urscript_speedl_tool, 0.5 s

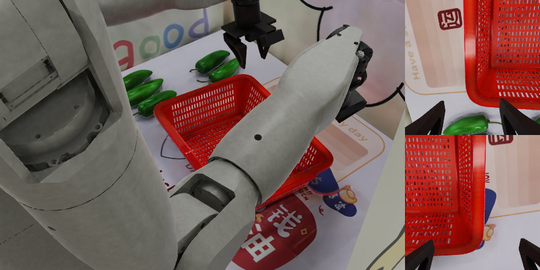R 238 707 750, -1 98 19, 87 -8 49, 84. L 115 701 970, 16 98 -11, -86 9 -50, 55. Base. Head 0 61. Camera 870, 0 70 72, 100 0 0

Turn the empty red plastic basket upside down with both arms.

speedl(in_tool([0.001, 0.009, 0.094, 0.11, 0.00, 0.02]), a=5) # right
rq_move(93) # right
speedl(in_tool([0.005, -0.009, 0.101, -0.10, 0.00, -0.02]), a=5) # left
rq_move(98) # left
set_base([0.000, 0.000, 0.002])
set_head([0.00, 0.00])
